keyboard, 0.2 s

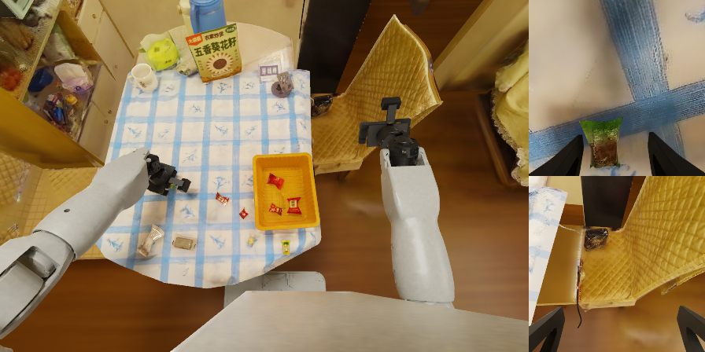R 353 693 439, 10 61 79, 99 -15 -1, 89. L -350 912 311, 0 100 -1, -31 -1 -95, 50. Base. Head 0 69. Camera 932, 0 93 36, 100 0 0

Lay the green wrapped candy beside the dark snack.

L> d3 f7 s3 k1
